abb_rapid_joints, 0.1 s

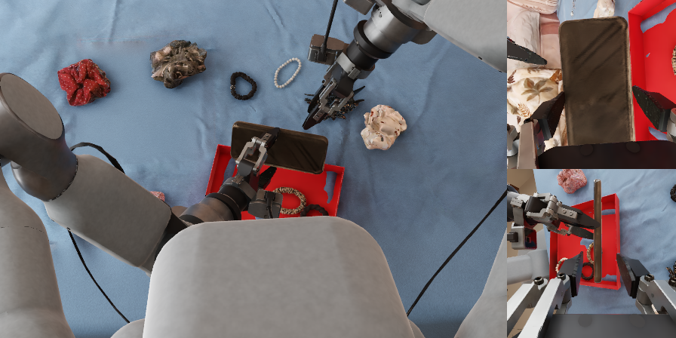R joints 36 64 -112 62 83 -19 -64, 492 -102 187, -29 49 -82, 86 -23 -44, 43. L joints -17 -75 119 -101 -41 24 -58, 466 -44 116, 75 -51 -42, -45 8 -89, 79. Camera -36 14 1327, 36 -1 -93, -4 -100 0
T_ROB_R: MoveAbsJ [36.3,63.8,-111.6,62.2,83.2,-19.4,-63.7], vmax, fine, tool0;
T_ROB_R: g_MoveTo 43.0;
T_ROB_L: MoveAbsJ [-17.5,-74.6,119.5,-101.2,-41.4,23.9,-58.4], vmax, fine, tool0;
T_ROB_L: g_MoveTo 78.9;

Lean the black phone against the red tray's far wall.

T_ROB_R: MoveAbsJ [34.2,65.0,-111.3,61.7,83.6,-19.1,-62.7], vmax, fine, tool0;
T_ROB_R: g_MoveTo 43.6;
T_ROB_L: g_MoveTo 37.9;
